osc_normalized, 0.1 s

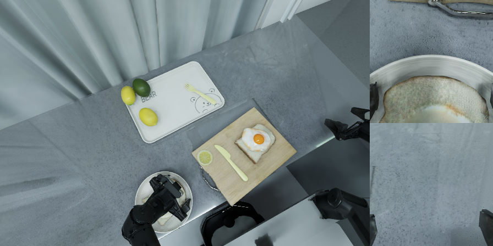R 251 -380 153, 82 -5 -57, -6 -100 0, 98. L 287 207 39, 17 -54 -82, -96 -29 -1, 99. Camera 251 194 763, 32 -15 -94, -44 -90 0

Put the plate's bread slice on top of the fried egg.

[0.000, 0.000, 0.000, 0.000, 0.000, 0.000, -1.00, 0.000, -0.001, -0.013, 0.000, 0.000, 0.000, -1.00]
